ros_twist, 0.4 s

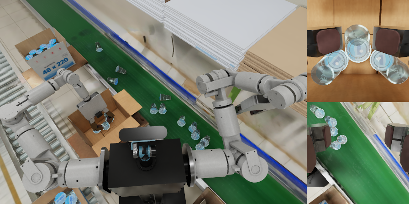R 260 -511 439, 30 -1 -95, -3 -100 0, 101. L 404 290 110, -17 -19 -97, -61 79 -5, 16. Camera -196 -26 1313, 54 -2 -84, -7 -100 -2

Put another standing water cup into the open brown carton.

right_twist: {linear: {x: 0.000, y: 0.000, z: 0.000}, angular: {x: 0.00, y: 0.00, z: 0.00}}
right_gripper: {position: 0.101}
left_twist: {linear: {x: 0.001, y: -0.001, z: 0.002}, angular: {x: 0.00, y: 0.00, z: 0.00}}
left_gripper: {position: 0.079}
